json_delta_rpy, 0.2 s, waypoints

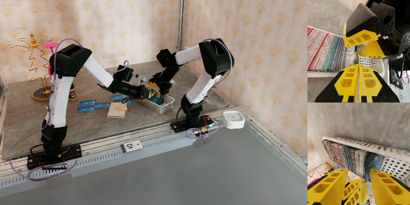R 234 -206 73, 40 35 -85, -78 -35 -52, 48. L 210 -163 69, 12 -86 -50, -84 -36 42, 0. Camera -795 183 694, 79 -29 -53, -35 -94 0

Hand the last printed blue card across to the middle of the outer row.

{"right": {"position": {"x": 3.2, "y": 0.9, "z": 1.0}, "rotation": {"roll": 0.1, "pitch": -0.9, "yaw": 0.0}, "grip": 0.50}, "left": {"position": {"x": 0.1, "y": -0.2, "z": -1.2}, "rotation": {"roll": 0.3, "pitch": 0.1, "yaw": 0.1}}}
